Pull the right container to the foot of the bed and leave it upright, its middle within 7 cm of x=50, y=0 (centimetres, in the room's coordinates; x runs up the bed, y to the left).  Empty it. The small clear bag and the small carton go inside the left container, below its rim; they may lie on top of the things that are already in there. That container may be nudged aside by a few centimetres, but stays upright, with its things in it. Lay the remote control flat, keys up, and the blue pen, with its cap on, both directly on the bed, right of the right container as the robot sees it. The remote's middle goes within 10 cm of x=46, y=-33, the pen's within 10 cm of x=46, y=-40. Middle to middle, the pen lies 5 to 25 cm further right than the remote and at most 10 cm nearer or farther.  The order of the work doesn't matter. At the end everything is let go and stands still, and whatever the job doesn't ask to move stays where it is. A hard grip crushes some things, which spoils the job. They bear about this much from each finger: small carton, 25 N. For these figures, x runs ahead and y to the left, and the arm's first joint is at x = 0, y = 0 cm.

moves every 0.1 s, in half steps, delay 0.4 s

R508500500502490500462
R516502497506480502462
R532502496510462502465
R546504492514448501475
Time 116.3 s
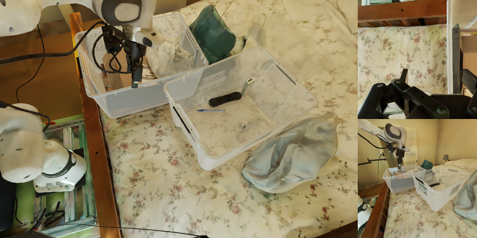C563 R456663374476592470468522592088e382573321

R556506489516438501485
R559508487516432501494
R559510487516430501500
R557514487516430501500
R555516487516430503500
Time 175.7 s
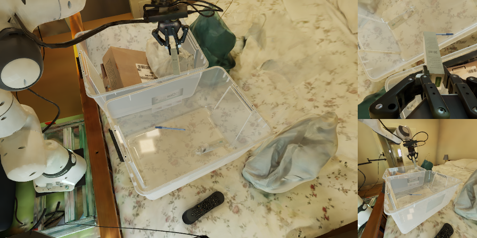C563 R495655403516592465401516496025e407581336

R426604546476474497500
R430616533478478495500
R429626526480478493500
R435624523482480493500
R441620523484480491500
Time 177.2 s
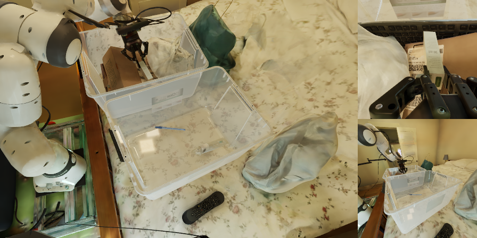C563 R458698424532574441413499451025e411595359

R506518506504496492500
R506516506504496492500
R506514506504496492500
R506514506506496492500
R504512504504498492500
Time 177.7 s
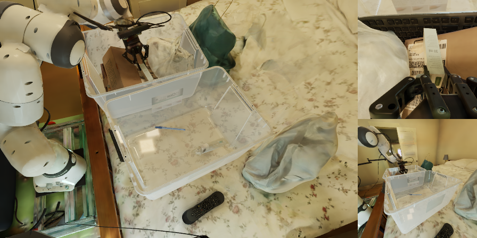C563 R458703424532574441413499451025e413597360

R502508502502498494500
hold
hold
hold
hold
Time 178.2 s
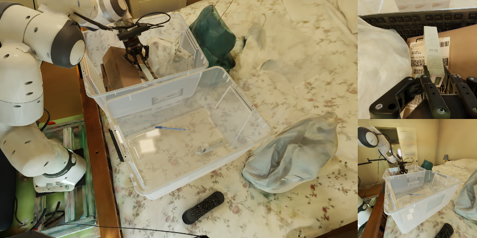C563 R458704425535574443414502450025e412597361

hold
hold
R500498498500500502540
R500498498500500502540
R500496498500500500540
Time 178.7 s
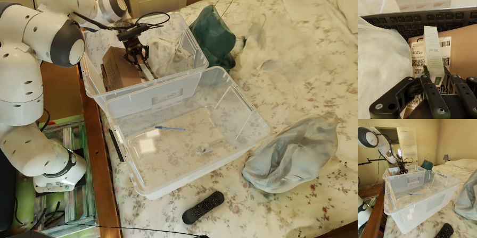C563 R459705425536574443414503449025e412597361

R500494498500500500533
R500492498500500500524
R500492500500500500515
R500492498500500500507
R500494498
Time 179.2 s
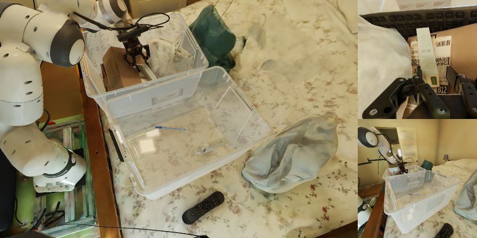C563 R458706425536574443414503449050e412597361

hold
hold
hold
hold
hold
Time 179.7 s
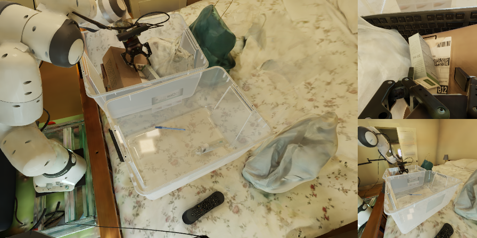C563 R459705425537574444414504449070e412596361

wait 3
R492482510
R485462521
R495432512504510502500
R508404500508520500500
R536394466514534499500
R561396437518546497500
R580406412522554497500
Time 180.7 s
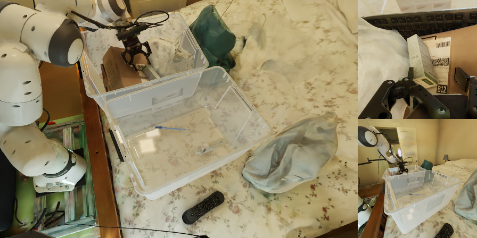C563 R458703426537574444414504449070e411595360

R585416400524558495500
R581428394524558493500
R577436396526558491500
R573444402528560491500
R573450406532564490500
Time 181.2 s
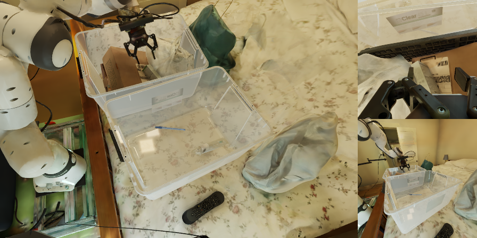C563 R467685417525579444405509470070e410589351

R576456408533566488500
R578460408533568488500
R579472406531568488500
R582482408531568488500
R584504410531566488500
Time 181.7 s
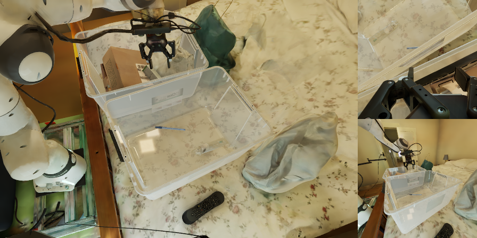C563 R484672396507587450401514510070e408582339

R586522412530564491500
R584550414524554491500
R584570418520544493500
R581594428516538493500
R579610438516534495500
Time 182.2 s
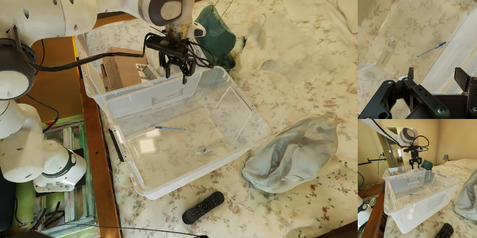C563 R500667376495595468416513552070e408579329

R577622446514532495500
R578628448514532497500
R578630450514532497500
R580630448514532497500
R578632450514532495500
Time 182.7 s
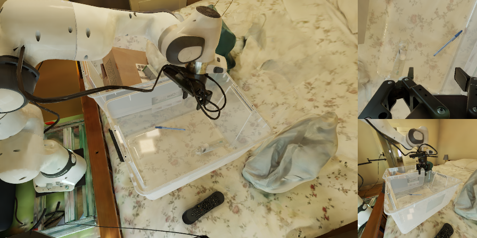C563 R513678359492598480432509573070e412580325

R576634452514532495500
R566634463512526497500
R555634473508518498500
R544616490506510498500
R534598504504506498500
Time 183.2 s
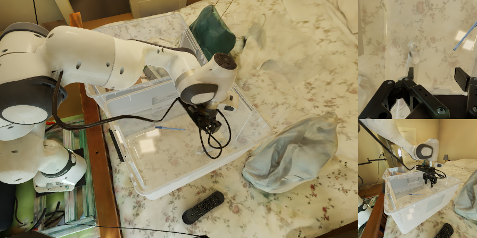C563 R526702344491599491449503586070e425587322

R527564513
R525536517
R523516515
R523508515
R521510515
